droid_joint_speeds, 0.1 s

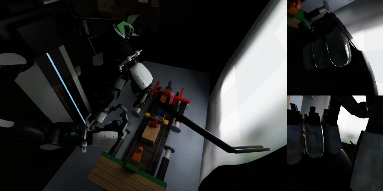R joints -50 -39 44 11 32 30, 365 -75 215, 10 91 40, -85 -13 51, 46, tips 38 103 69, 40 32 75, 23 74 8, 39 72 -5, 53 72 -17. L joints -16 -86 54 37 81 -28, 394 -42 281, -6 -80 -60, 91 20 -36, 61, tips 26 -115 75, 29 -28 78, 20 -74 9, 32 -73 -5, 47 -73 -20. Camera 619 -317 679, -32 60 -73, 88 47 0

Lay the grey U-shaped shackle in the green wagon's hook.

[0.09, 0.03, 0.01, 0.04, -0.05, 0.00, 1.00, 0.000, 0.000, 0.000, 0.000, 0.000, 0.000, 0.000, 0.000, 0.000, 0.000, 0.000, 0.000, 0.000, 0.000, 0.000, 0.00, 0.00, 0.00, 0.00, 0.00, 0.00, 0.30, 0.000, 0.000, 0.000, 0.000, 0.000, 0.000, 0.000, 0.000, 0.000, 0.000, 0.000, 0.000, 0.000, 0.000, 0.000]
